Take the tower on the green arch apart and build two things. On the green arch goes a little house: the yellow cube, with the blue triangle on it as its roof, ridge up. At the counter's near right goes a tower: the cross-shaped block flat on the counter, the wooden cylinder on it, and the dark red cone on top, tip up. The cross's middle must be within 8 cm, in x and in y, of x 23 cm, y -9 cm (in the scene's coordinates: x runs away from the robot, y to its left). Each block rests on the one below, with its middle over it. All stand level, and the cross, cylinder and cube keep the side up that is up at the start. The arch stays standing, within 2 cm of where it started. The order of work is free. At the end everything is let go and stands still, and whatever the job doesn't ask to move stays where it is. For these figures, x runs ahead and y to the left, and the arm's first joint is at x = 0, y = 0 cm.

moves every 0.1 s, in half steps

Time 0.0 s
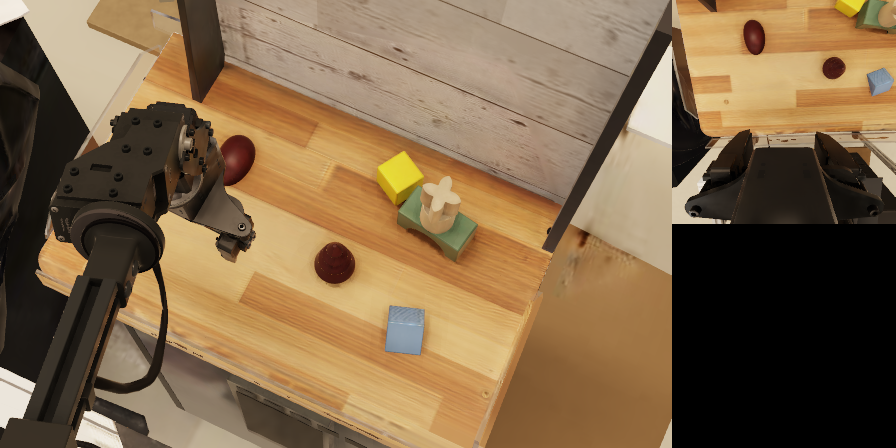C569 R472677319504600507411500547056

R514500503498494500500
R523498507498486500500
R550496515500476500500
R571494523498466502500
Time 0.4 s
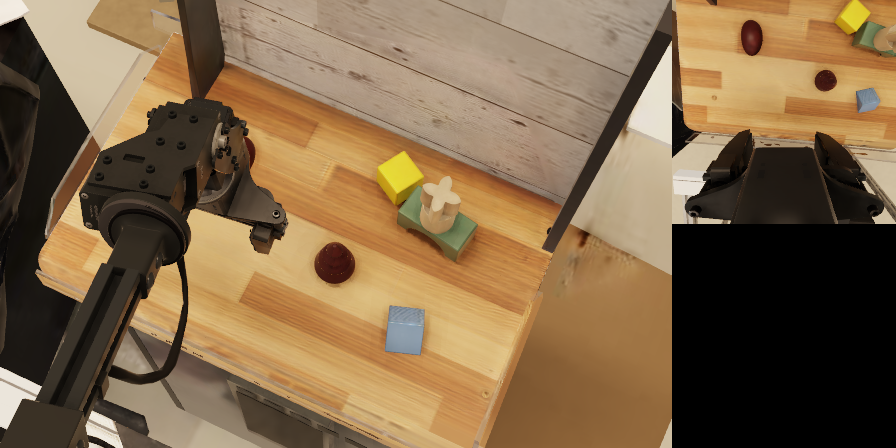C569 R477677319504600506405502533056

R590494527497462503500
R600498528495456503500
R605498526496456501500
R604498528496454501500
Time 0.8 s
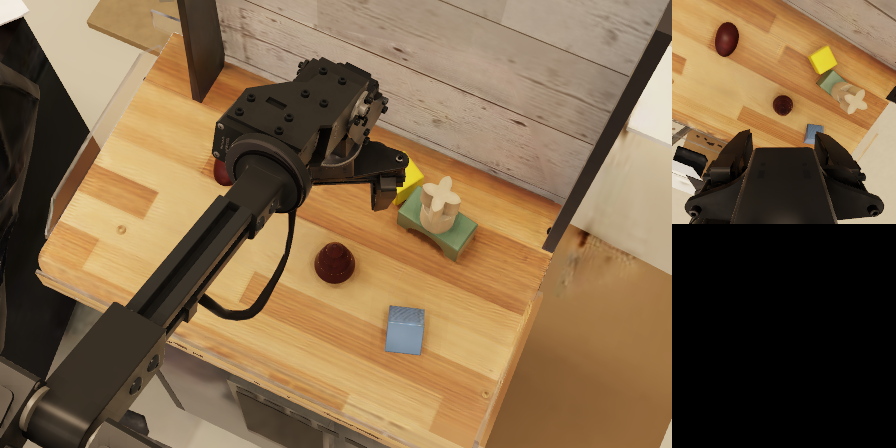C569 R499677325501600503400502491056

R597508527496460501500
R589522523496464501500
R566536516496472501500
R548546512496482501500
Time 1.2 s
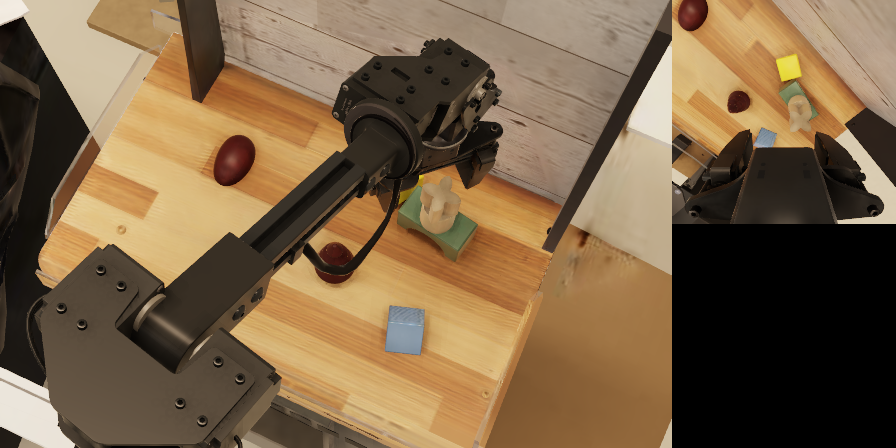C569 R514683329499600499406499466056

R525540509498490500500
R510530508
R503512505
R501502504
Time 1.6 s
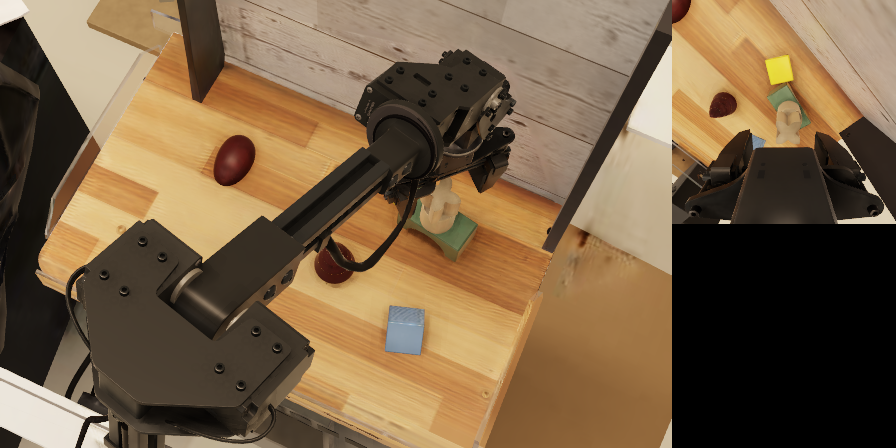C569 R517687330500600499407499463056

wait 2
R501498504
R501498504
hold
R500506502
R500514502
R500526500502500500493
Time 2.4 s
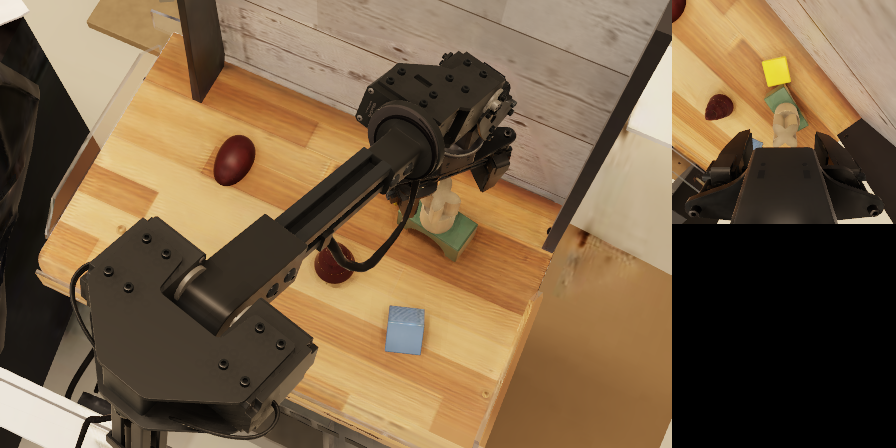C569 R518689331501600500407501463055

R498534498500500500493
R497530497498500502488
R496524499500500502491
R498514500500500500467
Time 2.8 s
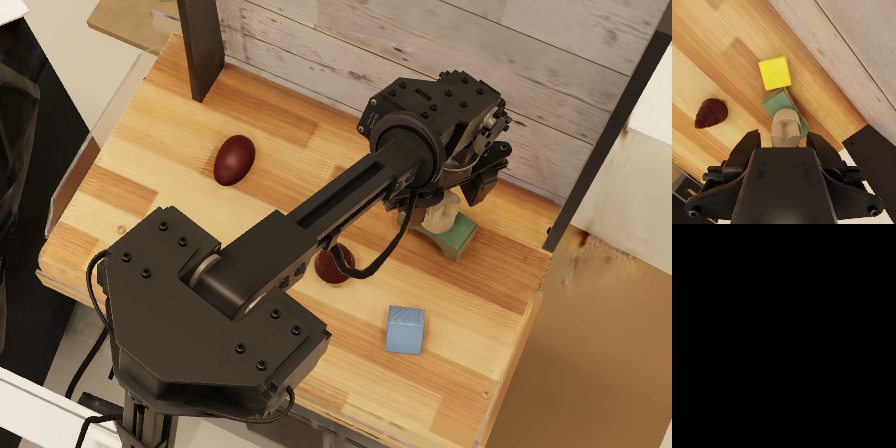C569 R518694330501600500407501463035

R496506499500500502471
R498502500500500500484
R498500500500500500489
R498500502500500502489
R496502499500500502489
R498490500
R498480500
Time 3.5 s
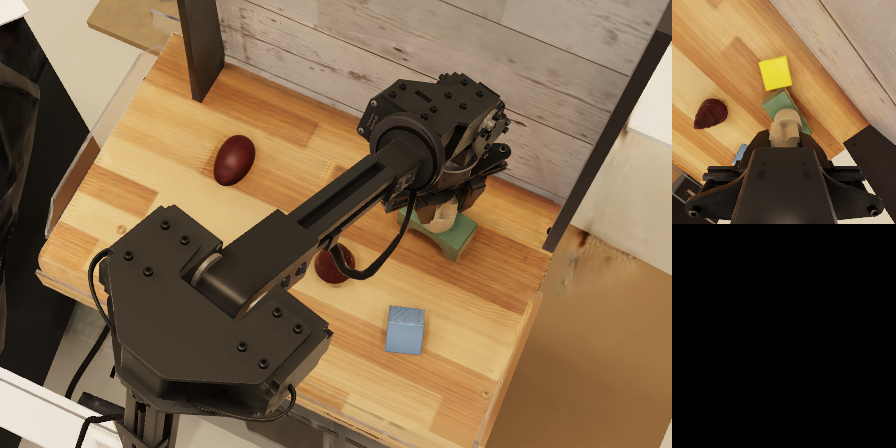C569 R517695330500600500407500463024

R486468487
R475462474
R461470455
R449486440
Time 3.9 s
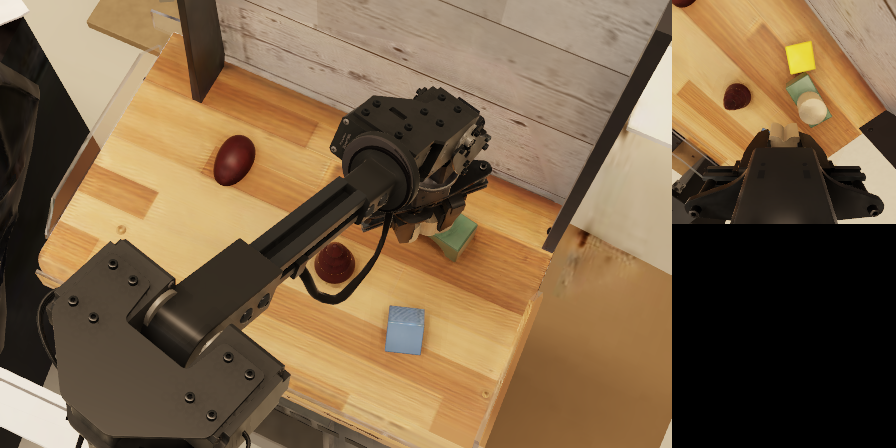C569 R511690323499600498407498463024

R439506432
R439516432
R439538432
R442554435
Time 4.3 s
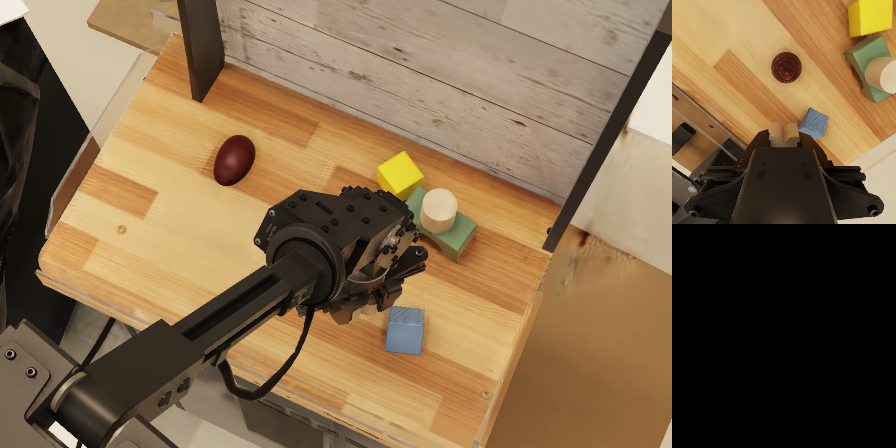C569 R500697308500600498407499463024

R454564449
R465564464
R481550484
R489538494
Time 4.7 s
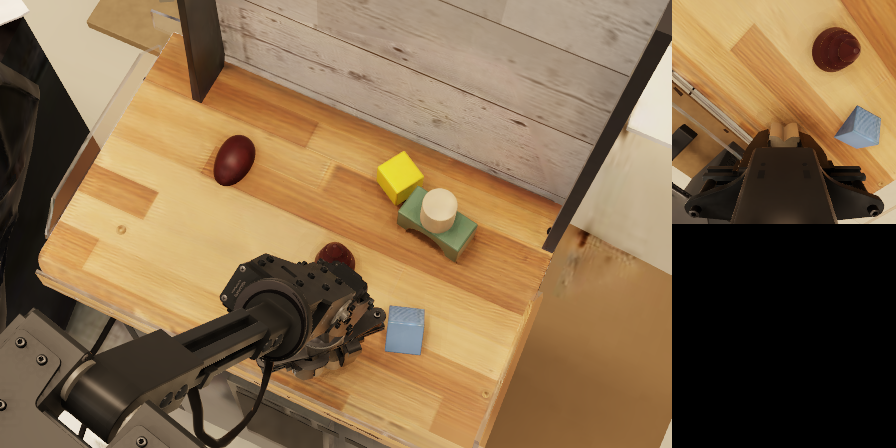C569 R494707302501600500407501463024

R498518502
R496506499
hold
hold
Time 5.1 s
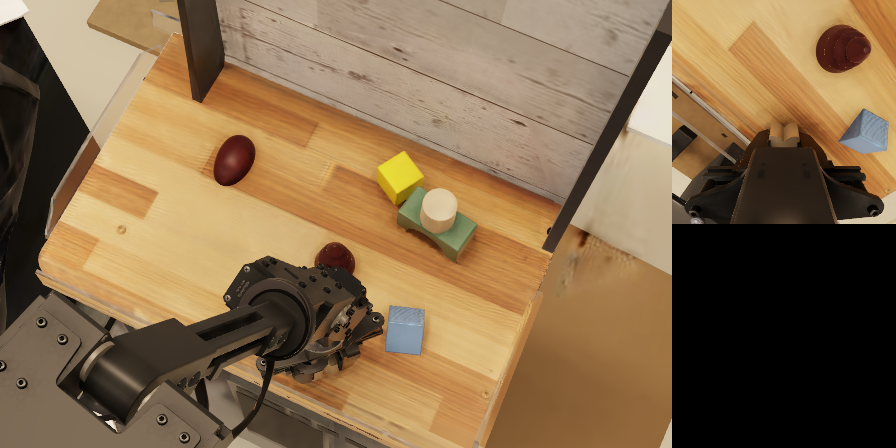C569 R494709302500600499407500464024

hold
hold
hold
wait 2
R500500500500500498514
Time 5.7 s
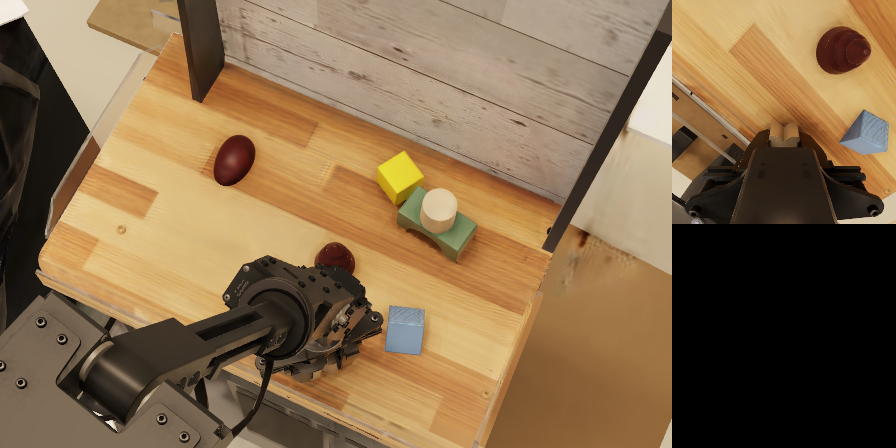C569 R494709302500600499407500464024

R502498502500500498514
R502486500500500500529
R502474500500500500520
R512450513498504500510
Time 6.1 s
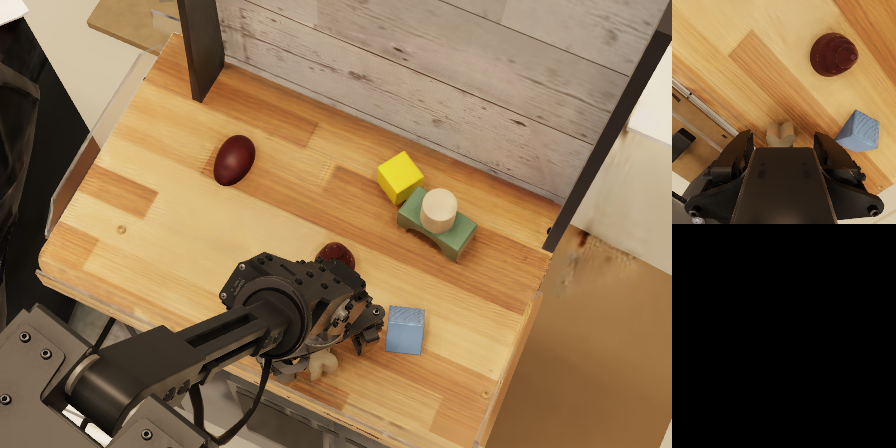C569 R494706303500600500406500465055

R522432523498506502500
R543424546500510498500
R560422566503514497500
R568438574503516497500
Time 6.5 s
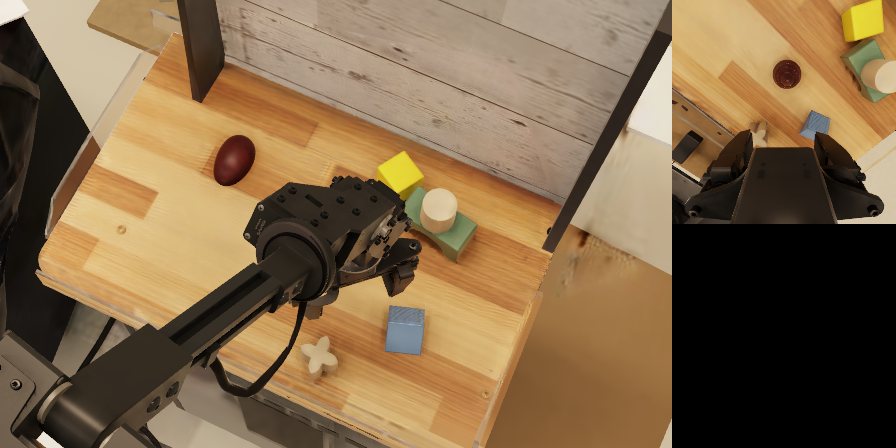C569 R501691314500600500404500471056

R572454577500518498500
R567480569498518500500
R564498565498516500500
R549522547498512500500
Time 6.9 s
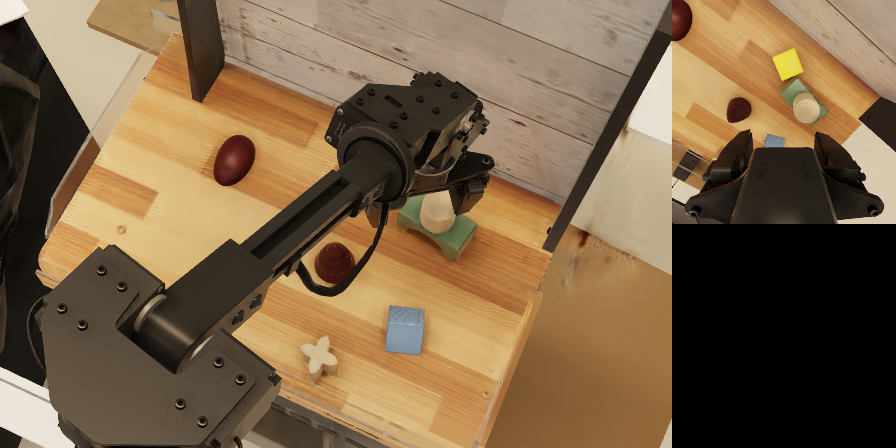C569 R513688328500600501402500482056

R540536535498510500500
R523536517498506500500
R513530507
R509516498
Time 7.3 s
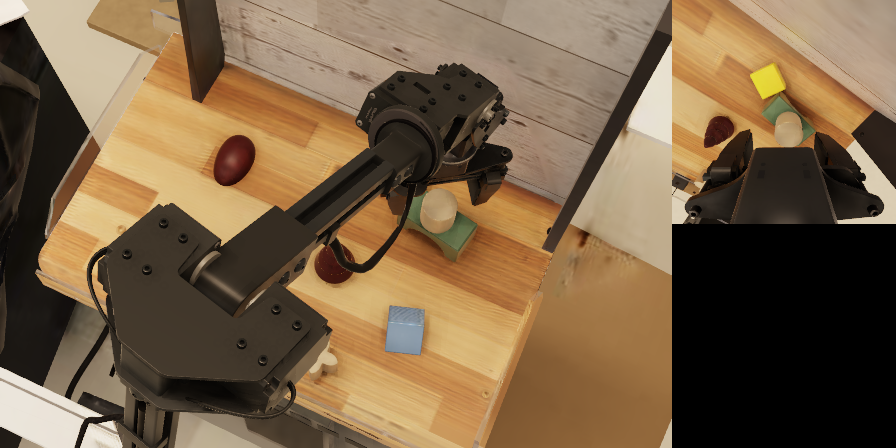C569 R517694332499600500401499485056

R507504497
R507500497
R505500497
R505500497
R505500497
R505500497
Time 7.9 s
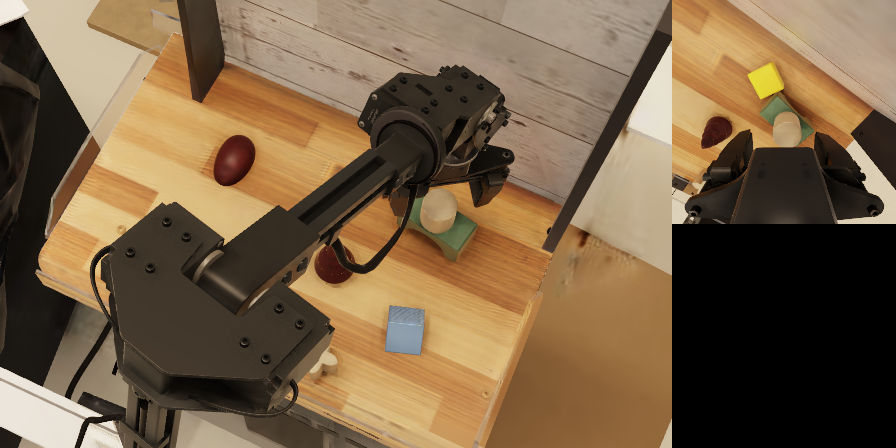C569 R517694332500600500401500485056

hold
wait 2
R502510500
R502516500
R500530500498500500495
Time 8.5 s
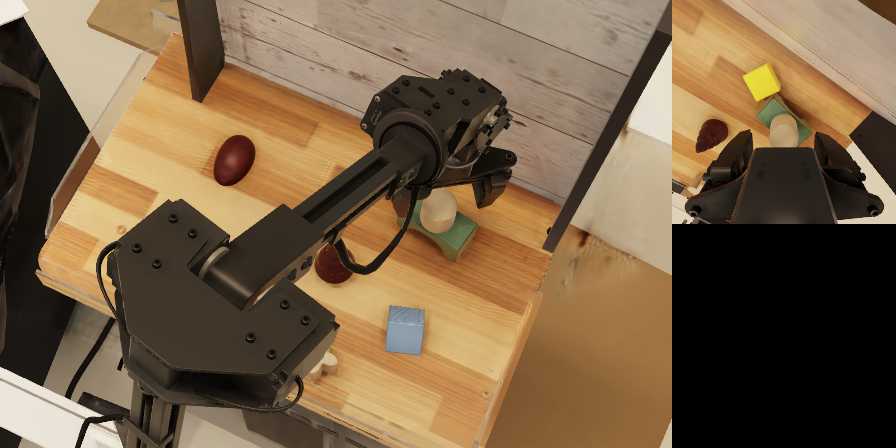C569 R518696332501600501401501486055

R498538498498500500495
R497534497498500502491
R497526497500500502494
R496514499500500502468
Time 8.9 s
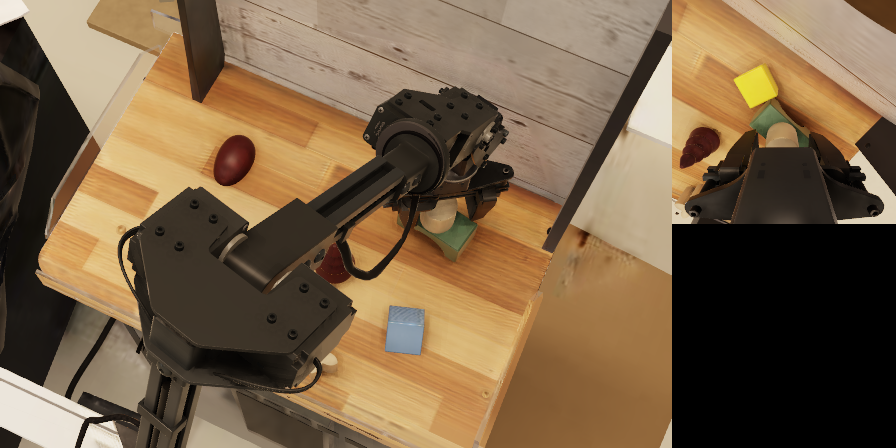C569 R518702332501600500401501486039

R494506499500500502470
R496502499500500502484
R498502500500500502489
R498502500500500500489
R496502499500500500489
hold
R498490500
R498478500
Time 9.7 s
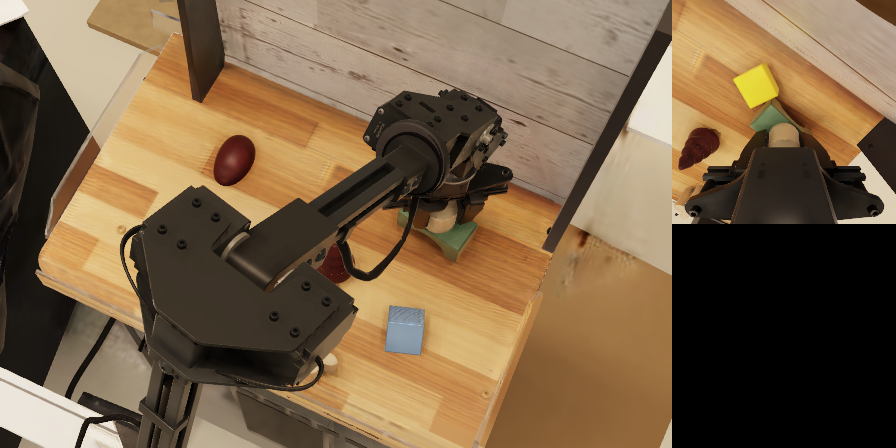C569 R518702331501600500401501486028

R487462485
R475450472
R459456454
R447470442
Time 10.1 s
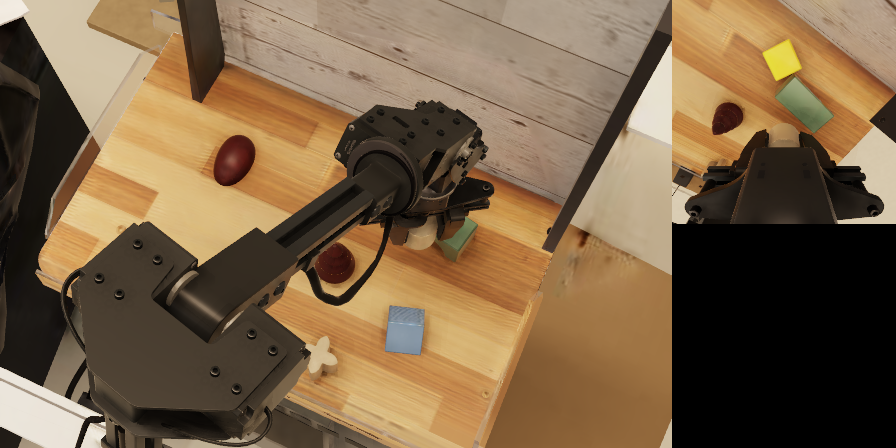C569 R512696324499600498401499486028

R437484429
R435488429
R437498429
R442504435
